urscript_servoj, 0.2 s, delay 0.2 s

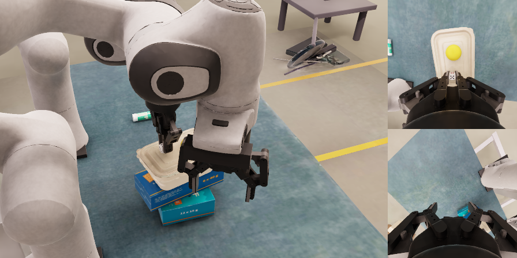R joints -2 -50 -12 -162 -10 112 70, 280 -323 282, 0 0 -100, -86 50 0, 83. L joints 11 -38 -65 -148 -39 122 -80, 240 -77 206, 1 3 -100, 18 -98 -2, 16. Camera 91 -769 783, 24 76 -61, 96 -29 1
servoj([-0.0314, -0.8786, -0.2093, -2.8191, -0.1722, 1.9482, 1.2131]) # right
rq_move(5) # right
servoj([0.1859, -0.6667, -1.1357, -2.5890, -0.6867, 2.1349, -1.3890]) # left
rq_move(208) # left

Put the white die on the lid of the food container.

servoj([-0.0258, -0.8786, -0.2092, -2.8219, -0.1717, 1.9516, 1.2200]) # right
rq_move(4) # right
servoj([0.2070, -0.6354, -1.1461, -2.5702, -0.6990, 2.1474, -1.3677]) # left
rq_move(254) # left
